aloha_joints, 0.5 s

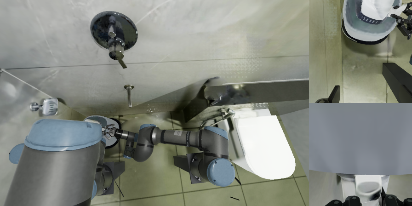R joints -14 -212 -36 83 87 179, 322 382 356, 28 93 26, -96 29 0, 26. L joints -6 -75 -161 -34 90 83, 155 494 599, 0 0 -100, 1 -100 0, 87. Camera 121 26 1457, 34 -9 -94, -9 -99 6
[-0.111, -1.307, -2.807, -0.597, 1.573, 1.446, 0.99, -0.249, -3.704, -0.628, 1.448, 1.526, 3.117, 0.30]

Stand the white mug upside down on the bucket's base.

[-0.111, -1.307, -2.807, -0.597, 1.573, 1.446, 1.00, -0.254, -3.729, -0.579, 1.431, 1.534, 3.128, 0.00]
